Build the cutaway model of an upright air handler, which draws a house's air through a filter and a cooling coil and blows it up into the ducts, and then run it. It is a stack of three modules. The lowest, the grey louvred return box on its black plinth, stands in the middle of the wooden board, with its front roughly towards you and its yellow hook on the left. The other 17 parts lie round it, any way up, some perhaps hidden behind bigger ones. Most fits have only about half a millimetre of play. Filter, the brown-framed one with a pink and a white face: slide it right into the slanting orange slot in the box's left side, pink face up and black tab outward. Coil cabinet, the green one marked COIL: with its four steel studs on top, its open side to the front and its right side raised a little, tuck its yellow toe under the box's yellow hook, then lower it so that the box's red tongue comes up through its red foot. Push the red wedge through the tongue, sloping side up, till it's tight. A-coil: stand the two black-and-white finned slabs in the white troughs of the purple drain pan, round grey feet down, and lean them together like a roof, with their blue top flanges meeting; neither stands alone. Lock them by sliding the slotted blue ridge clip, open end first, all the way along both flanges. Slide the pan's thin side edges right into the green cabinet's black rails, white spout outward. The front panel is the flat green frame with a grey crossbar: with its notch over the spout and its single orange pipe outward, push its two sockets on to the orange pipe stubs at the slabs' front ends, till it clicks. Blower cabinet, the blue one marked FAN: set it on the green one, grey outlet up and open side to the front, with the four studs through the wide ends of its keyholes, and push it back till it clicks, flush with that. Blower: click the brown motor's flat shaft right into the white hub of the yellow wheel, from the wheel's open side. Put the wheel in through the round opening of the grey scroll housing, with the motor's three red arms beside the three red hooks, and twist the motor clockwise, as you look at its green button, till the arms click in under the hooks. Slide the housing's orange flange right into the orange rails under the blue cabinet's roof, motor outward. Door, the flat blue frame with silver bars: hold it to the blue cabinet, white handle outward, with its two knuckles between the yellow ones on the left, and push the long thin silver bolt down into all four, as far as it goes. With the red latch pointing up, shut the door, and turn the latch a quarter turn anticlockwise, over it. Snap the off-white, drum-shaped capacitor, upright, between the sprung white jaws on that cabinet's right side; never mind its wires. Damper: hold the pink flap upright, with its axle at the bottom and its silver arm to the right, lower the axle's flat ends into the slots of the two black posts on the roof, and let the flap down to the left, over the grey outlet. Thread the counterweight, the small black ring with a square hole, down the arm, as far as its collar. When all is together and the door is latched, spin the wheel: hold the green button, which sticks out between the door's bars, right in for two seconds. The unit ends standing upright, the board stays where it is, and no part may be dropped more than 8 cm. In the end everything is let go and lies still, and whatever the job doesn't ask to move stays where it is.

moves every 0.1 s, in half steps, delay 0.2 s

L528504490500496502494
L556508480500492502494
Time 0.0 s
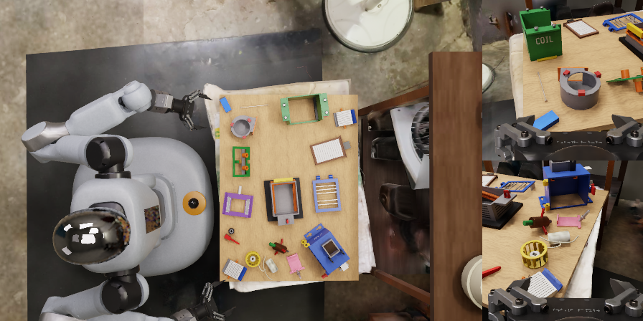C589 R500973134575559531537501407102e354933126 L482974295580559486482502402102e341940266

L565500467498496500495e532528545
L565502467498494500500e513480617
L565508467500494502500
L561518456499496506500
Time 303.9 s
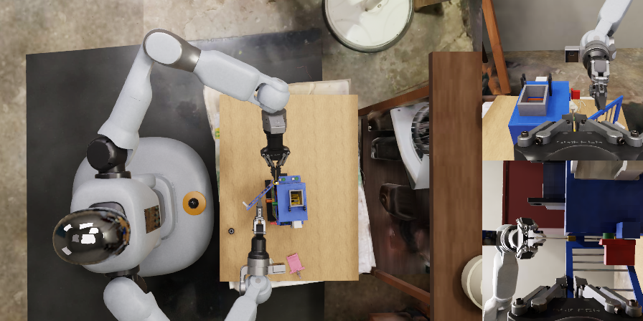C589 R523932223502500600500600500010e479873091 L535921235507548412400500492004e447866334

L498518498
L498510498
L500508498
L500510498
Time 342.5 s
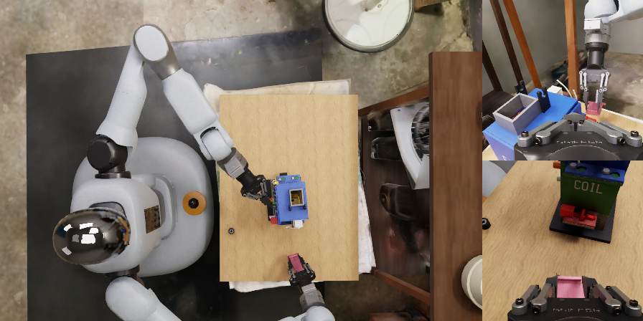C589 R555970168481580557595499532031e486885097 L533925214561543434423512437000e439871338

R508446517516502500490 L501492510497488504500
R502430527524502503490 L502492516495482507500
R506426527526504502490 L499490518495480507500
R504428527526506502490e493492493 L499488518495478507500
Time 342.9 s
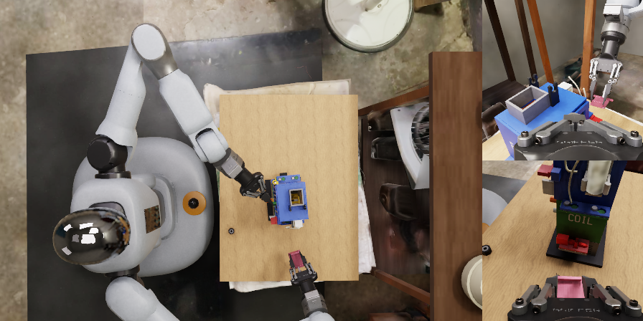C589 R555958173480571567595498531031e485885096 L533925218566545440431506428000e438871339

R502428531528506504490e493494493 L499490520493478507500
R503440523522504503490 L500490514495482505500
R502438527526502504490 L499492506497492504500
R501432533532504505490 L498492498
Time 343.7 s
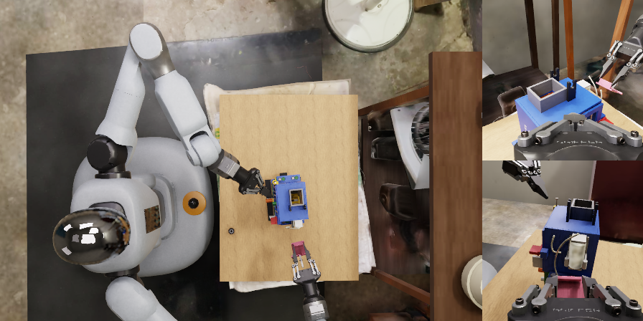C589 R555934184481541589597494524031e483887094 L534923223573547451445498416000e437871339

R498452526522502503490
R499434534532504505490
R499450524524504503490
R499452524524502503490
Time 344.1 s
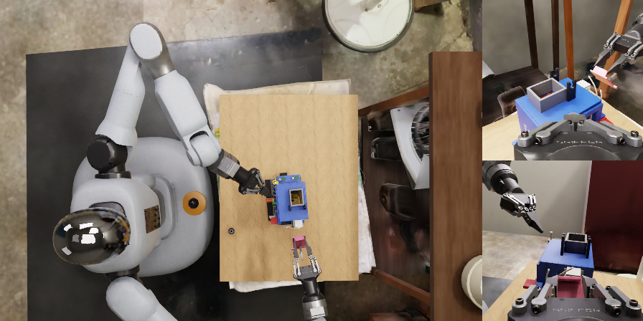C589 R554924190481523595598494521031e483890094 L534923223573547451445498417000e437871339

R501434533532504505490
R498452528522502503490
R494454529523502505490
R499434536533504507490
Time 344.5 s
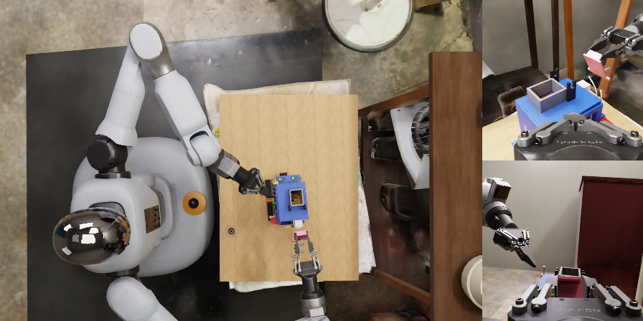C589 R554914195483505598598494517031e482894094 L534922223573547451445498417000e437871339

R494440544537504507490
R493444546538504506490
R491454545537502507490e503554519
R494460542535502507490e503556523
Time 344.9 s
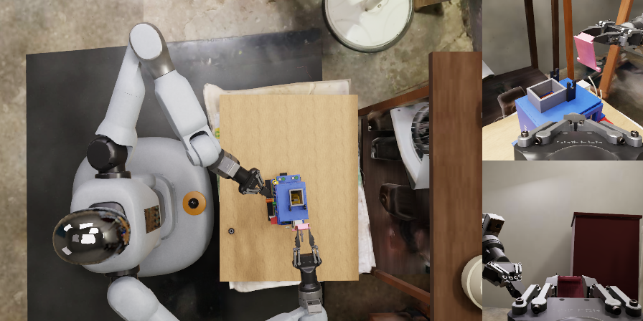C589 R554903202487482597599496512031e482898095 L534922223573547451445498417000e437871339

R496474526524502503490
R497488522522502503490
R501488522526504504490
R498500528521502505490
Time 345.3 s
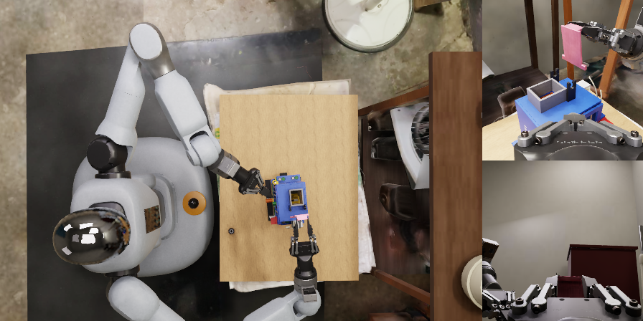C589 R553898208490462592599497510031e483907098 L534922223573547451445498417000e437871339

R500496514512500504490
R501498504e497524510
R505500497e495522505
R505504497
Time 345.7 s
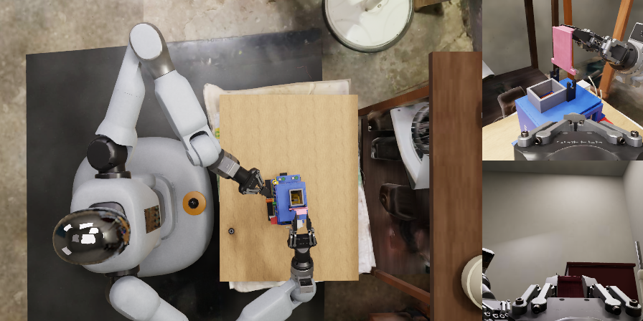C589 R552899212492452587600499509031e483913102 L534922223573547451445498417000e437871339

R502504498
R502502500
R502502500
R502502500
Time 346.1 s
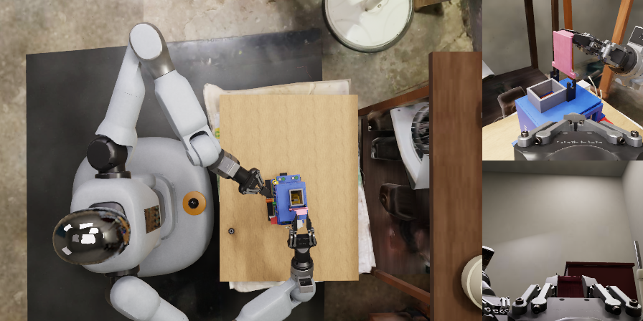C589 R553901212492451587600499509031e483916103 L534922223573547451445498417000e437871339

hold
R502494500e496510501
R500492500e496510501
R502490498
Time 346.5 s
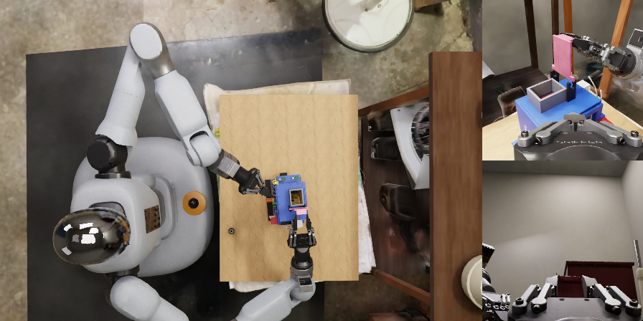C589 R553903212492451587600499509031e483917103 L534922223573547451445498417000e437871339

R502490498
R502490500
R502490500
R500494500
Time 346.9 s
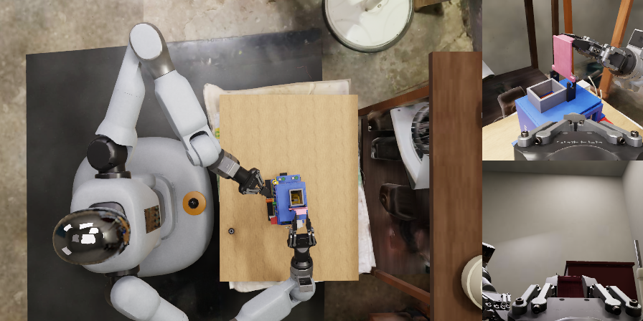C589 R553902212492451587600499509031e482918103 L534922223573547451445498417000e437871339

R500494500
R500494500
R502494500
R502494500
R500494500
R500494500
R500494500
R502496498
R502496498
R502496498
R502496498
R502496498
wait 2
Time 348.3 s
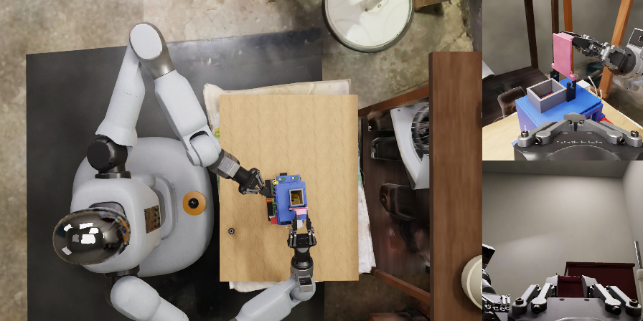C589 R553902212492451587600499509031e482918104 L534922223573547451445498417000e437871339

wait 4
R500508500
R500514500
R502518500
R500520502
R500520502
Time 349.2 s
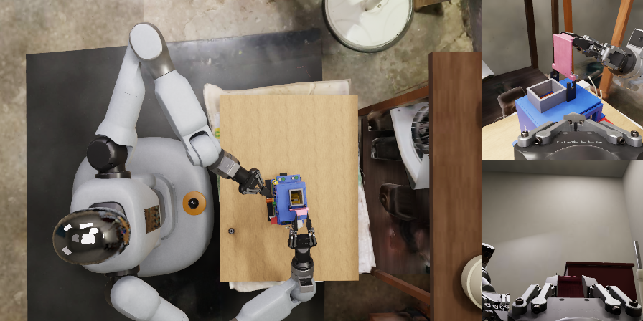C589 R553903212492451587600498508031e482918104 L534922223573547451445498417000e437871339

R500522502e491520505
R500518500e492518503
R500508500
R497504508486502498490
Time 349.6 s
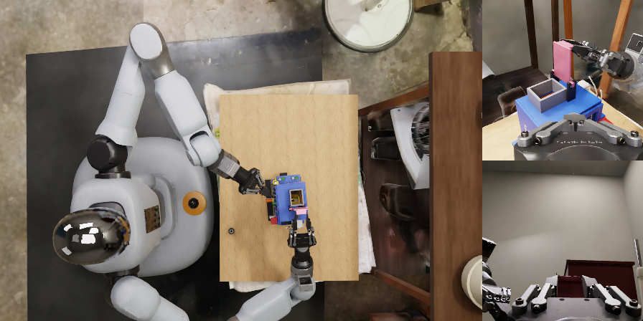C589 R553906212492451587600498509031e482920105 L534922223573547451445498417000e437871339

R494502513474502498490
R493498509480500497490
R493500505492498499490
R501502504496498499490
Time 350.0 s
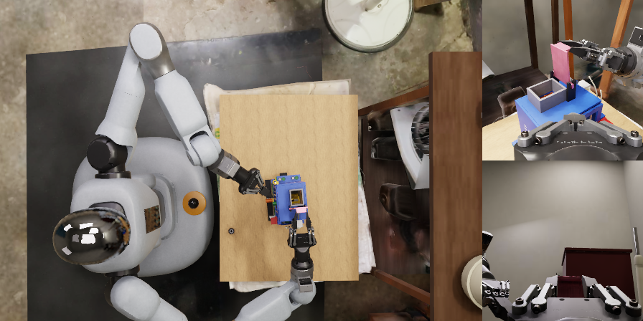C589 R553906213493460591600498507031e481917102 L534922223573547451445498417000e437871339

R505504505494500499490
R503504507494500499490
R501504504494500501490
R499506506490500501490
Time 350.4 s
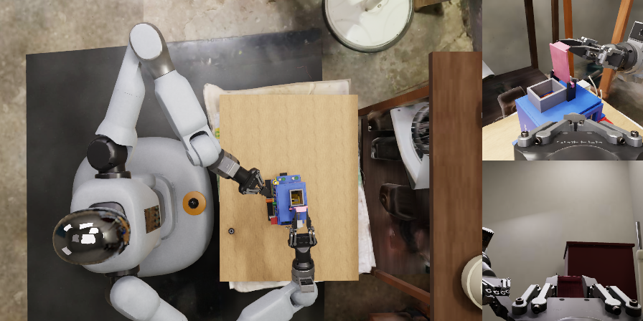C589 R553905214491463593600498508031e482915101 L534922223573547451445498417000e437871339

R495506509486500498490
R494506511480500497490
R496506514476500499490e496480485
R497502510486500500490e495490491
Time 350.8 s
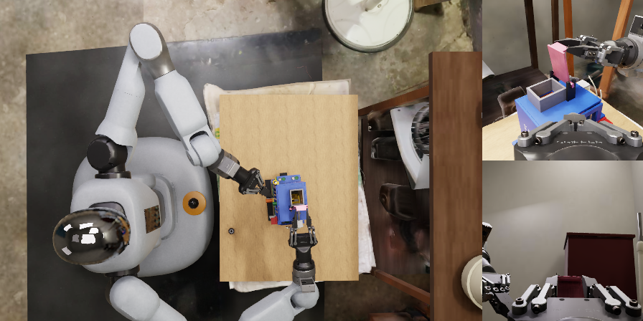C589 R553906215491471595600498509031e482912100 L534922223573547451445498417000e437871339

hold
hold
hold
hold
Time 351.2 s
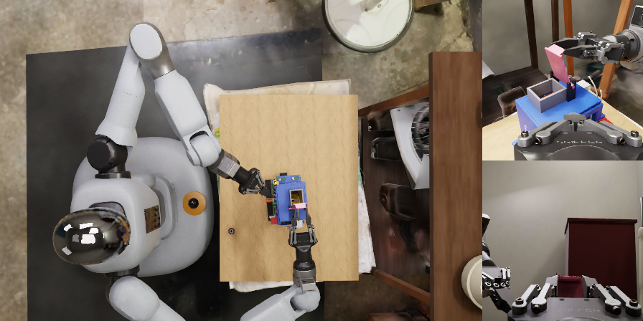C589 R553906217491479597600498509031e482909098 L534922223573547451445498417000e437871339

R499504508486502498490
R498506514472502496490
R495506518464500495490
R497508518464500497490
R498508516466500497490
R498510516466500497490
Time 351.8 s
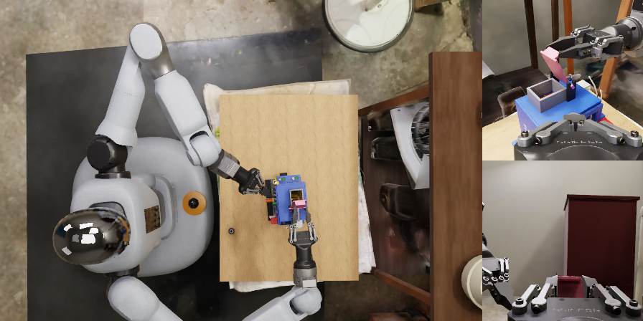C589 R552907220492497600600498508031e482903096 L534922223573547451445498417000e437871339

R498510516464500497490
R498512516464500495490e517470511
R500512516464498495490e518474515
R500512514466500497490
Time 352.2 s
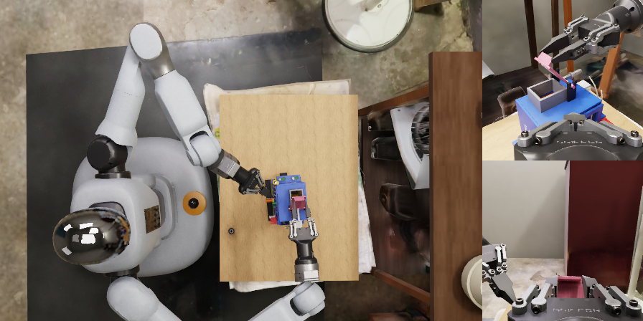C589 R552909223492522597600498508031e484894096 L534922223573547451445498417000e437871339

R500512514466500497490
R498514512466500495490
R500516512464500495490
R500516512464500497490
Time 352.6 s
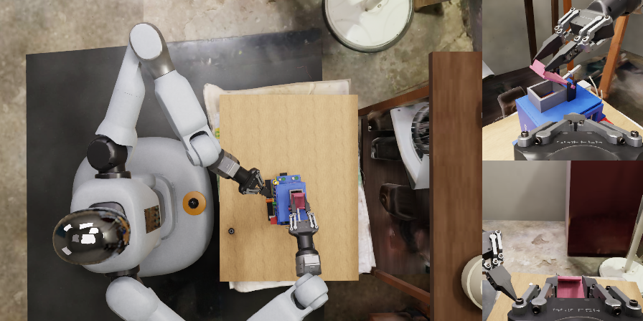C589 R552911226493545589600498509031e488888100 L534922223573547451445498417000e437871339

R501516510464498497490
R501516508466498497490
R501516508468500495490
R501514506472500496490e513438536
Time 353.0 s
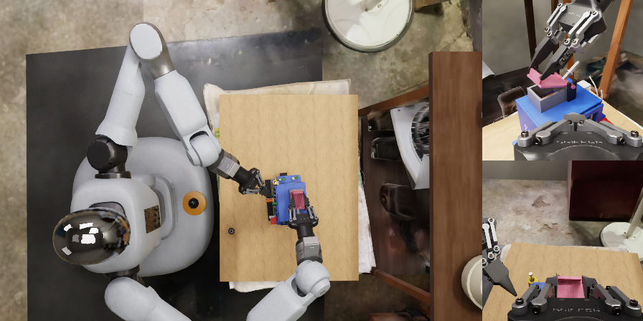C589 R551915228494566575600498510032e493878107 L534922223573547451445498417000e437871339

R501512504478500497490e509438534
R502512502476500497490
R502514502476500499490
R501512504476500499490
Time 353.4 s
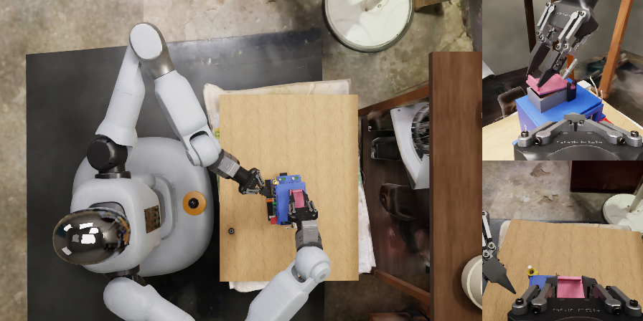C589 R551917229495579562599498510032e496867114 L534922223573547451445498417000e437871339

R504508503486500498514e502460529
R502502500496500499514e498474512
R502502498498500500511
hold
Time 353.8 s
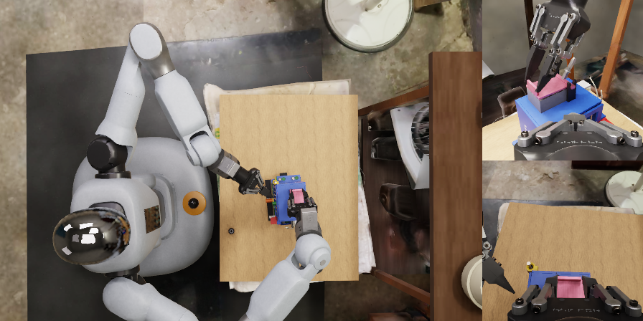C589 R551919230496585552599499510036e497860120 L534922223573547451445498417000e437871339

hold
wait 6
R502474488
R501450478
R489424466500502498495
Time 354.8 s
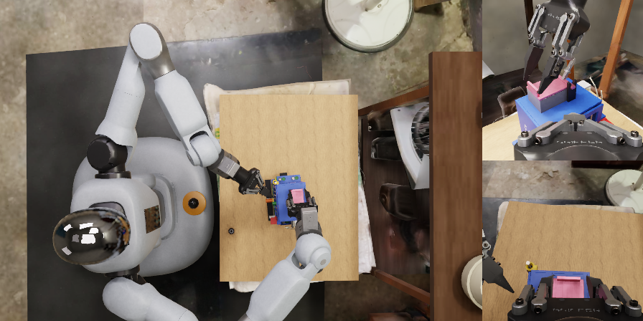C589 R551919230495586551599499511043e497858120 L534922223573547451445498417000e437871339

R472416457500502498495e457438465
R456452455e452450453
R451496450
R445524449
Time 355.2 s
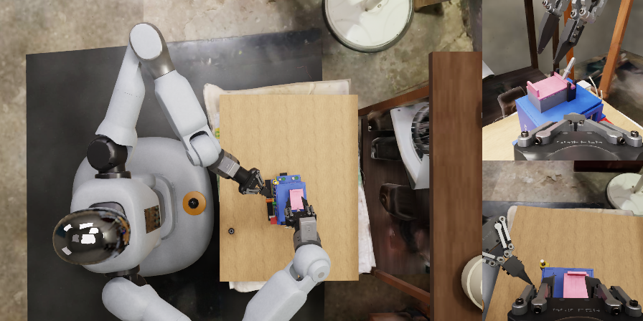C589 R547906223496586551599499510040e492852116 L534922223573547451445498417000e437871339

R460516470
R465526475500500500500e470484471
R460540470e462484466
R456550457496502501500
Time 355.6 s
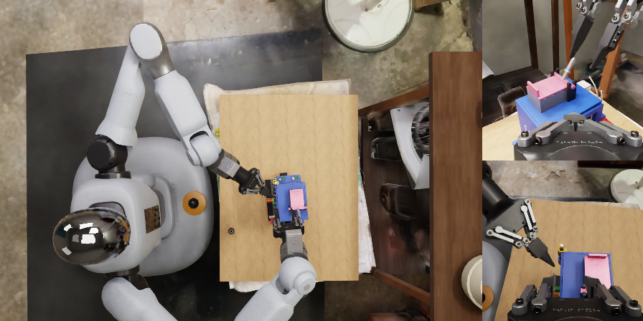C589 R539908216496586551599498510039e484850106 L534922223573547451445498417000e437871339

R468532473
R467534477
R464544470e466496469
R457556463e462494466
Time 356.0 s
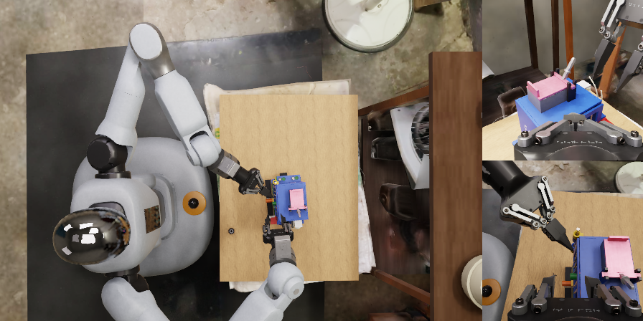C589 R532916210497587550600498509039e479849100 L534922223573547451445498417000e437871339

R470538473
R469536477
R464544472
R457556465e464504470
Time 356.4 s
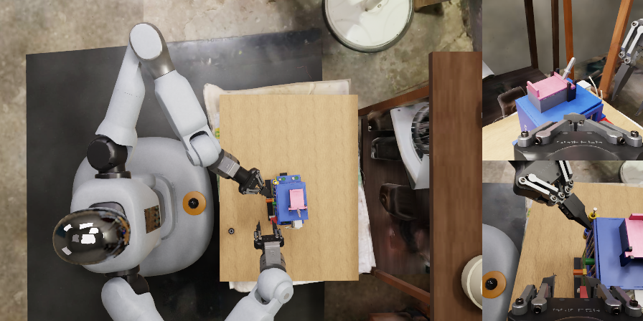C589 R526924204497587550600499509039e473850094 L534922223573547451445498417000e437871339

R467538477e474488486
R469538475
R468546473
R456558467498502502500
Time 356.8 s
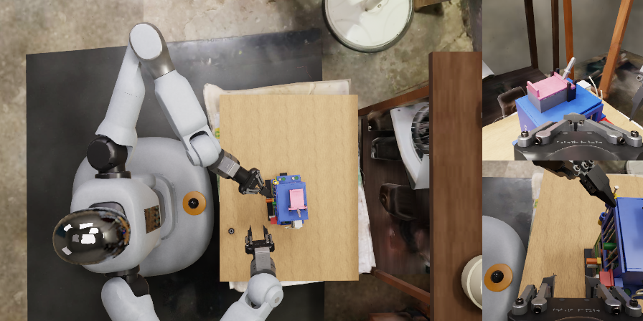C589 R519933199497587550600499509039e468851090 L534922223573547451445498417000e437871339

R468540481e480504485
R470542483e483502489
R471552478
R462562472
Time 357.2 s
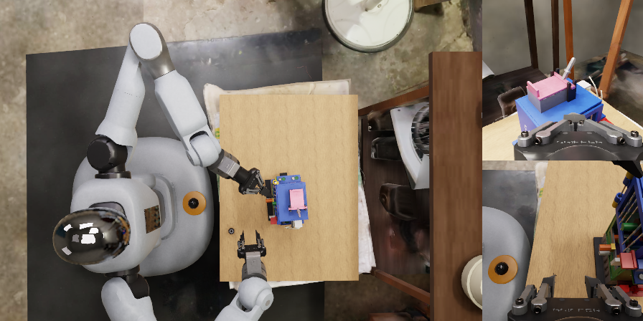C589 R514942194497587549600498509039e464854085 L534922223573547451445498417000e437871339

R472542484
R474544486
R474556482
R465570479
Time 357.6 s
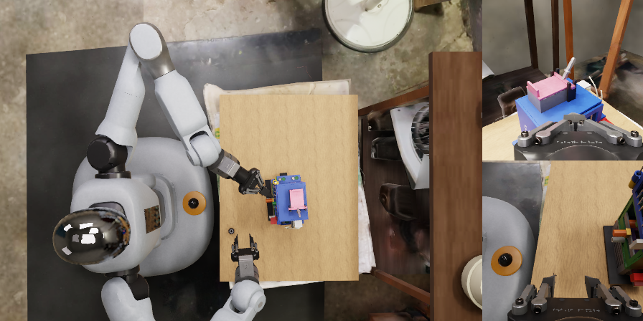C589 R509951189497587549600498509039e460857082 L534922223573547451445498417000e437871339

R473548488e495508495
R475548488
R478558485
R472566484
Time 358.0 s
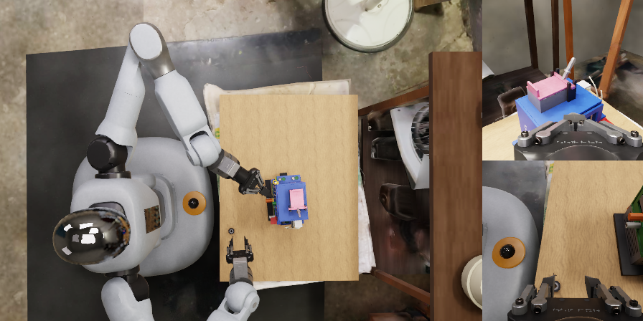C589 R505962186497587549600498509039e459861080 L534922223573547451445498417000e437871339

R475548488
R483540493
R490538497
R490538497
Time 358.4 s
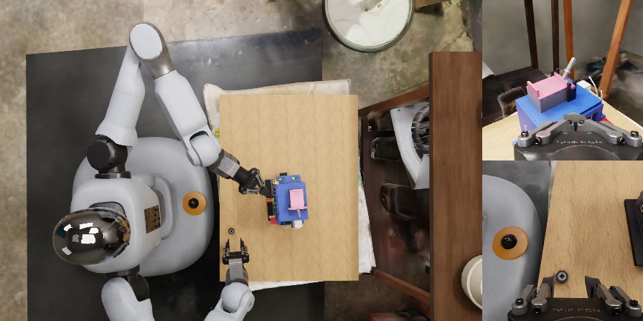C589 R502973183497587549600498509039e459864080 L534922223573547451445498417000e437871339

R492532497
R494526497
R494520497
R496516499
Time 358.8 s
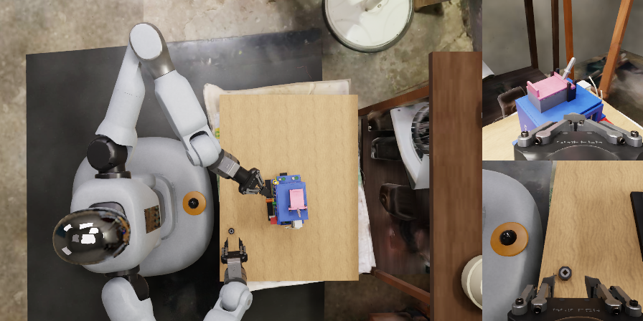C589 R500979183497587549600498509039e461865080 L534922223573547451445498417000e437871339

R496514499
R496514499e502514498
R496516499e500514498
R498512500
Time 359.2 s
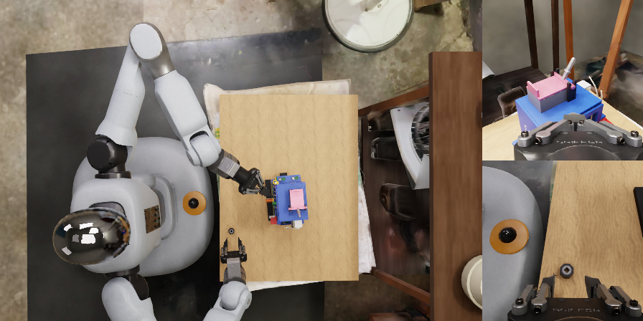C589 R500982182497587549600499509039e462866080 L534922223573547451445498417000e437871339

R500506500
hold
hold
hold
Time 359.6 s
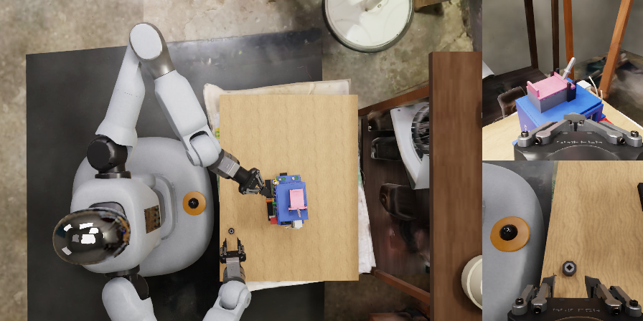C589 R499984182497587549600499509039e463868081 L534922223573547451445498417000e437871339

hold
R502500502
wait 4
R501514510
R500528516
R494532515
R494526511
R495516507
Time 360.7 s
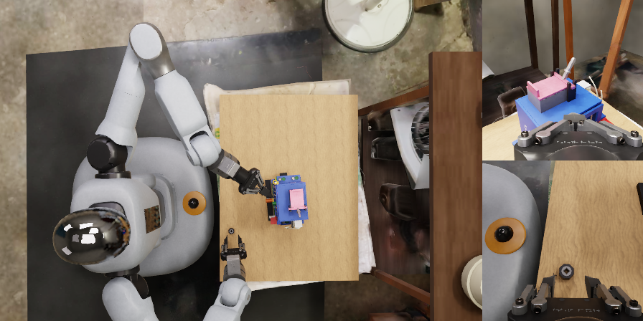C589 R500987184497587549600498508039e466869082 L534922223573547451445498417000e437871339

R497512508
R499512508
R499512508
R497512506
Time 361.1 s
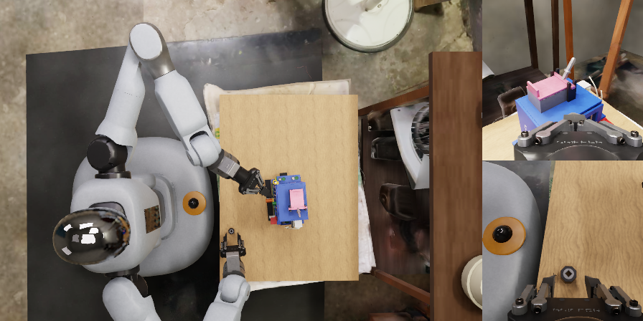C589 R499990186497587549600499508039e469870084 L534922223573547451445498417000e437871339

R497512506
R497512506
R497508504
R498504502500500502461
